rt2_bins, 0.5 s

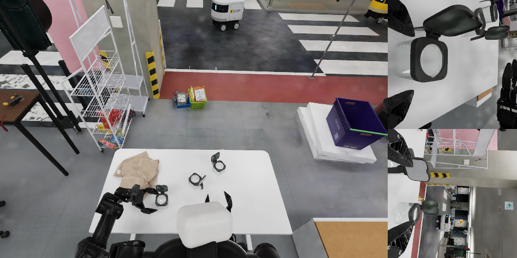R 413 -109 158, 98 19 5, 18 -98 7, 92. L 382 233 44, 1 -86 -50, -100 -2 1, 92. Camera -63 33 1251, 66 0 -75, 2 -100 2

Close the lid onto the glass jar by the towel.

0 128 128 128 128 128 128 0 150 145 180 128 128 128 2
